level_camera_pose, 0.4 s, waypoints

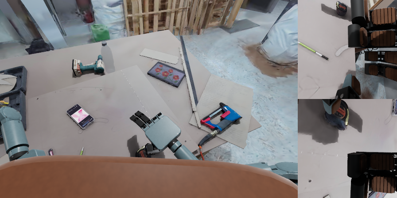R 17 585 244, -1 100 5, 26 5 -96, 144, tips -79 -43 124, -125 -203 92, -100 -217 87, -14 -81 61, 5 -92 53. L -293 525 26, 10 99 10, 83 -3 -55, 28, tips -73 80 103, -72 115 108, -50 127 108, -12 82 61, 8 92 53. Base. Camera 688, 2 79 61, 100 -3 0
R504646311499600505526505404144t500500500i500500500m500500500r500500500l500500500 L427631256510599510583497445028t500500500i500500500m500500500r500500500l500500500 B500500500

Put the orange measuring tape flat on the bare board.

R499654296509599505547500412145m500499499 L427631256510599509584497445030r500500499
